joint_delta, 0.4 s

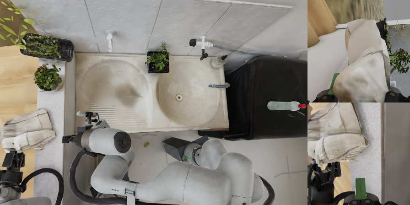R joints 91 11 -34 -114 46 164 44, 395 315 359, 26 66 -70, -26 -65 -71, 0. L joints -35 -59 84 -152 -55 162 47, 450 558 269, 92 -32 -23, 18 -17 97, 51. Camera 351 62 1170, 7 -20 -98, -37 -92 16

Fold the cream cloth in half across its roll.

R482520514532529480468501 L483472536489510519531460
